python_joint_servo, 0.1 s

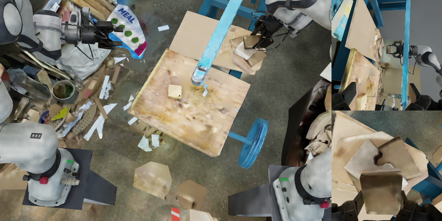R joints 11 32 -3 -107 32 136 65, 628 -319 68, -3 33 -94, -99 -16 -3, 63. L joints 7 26 -2 -128 -87 101 63, 531 262 158, 14 -97 -18, 3 -18 98, 88. Camera -157 29 1057, 38 3 -92, 8 -100 1
right.servo_j([0.197, 0.556, -0.057, -1.867, 0.566, 2.367, 1.142])
right.gripper.move(0.063)
left.servo_j([0.122, 0.448, -0.043, -2.233, -1.521, 1.770, 1.094])
left.gripper.move(0.088)

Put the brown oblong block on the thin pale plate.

right.servo_j([0.194, 0.663, -0.059, -1.777, 0.581, 2.365, 1.176])
right.gripper.move(0.023)
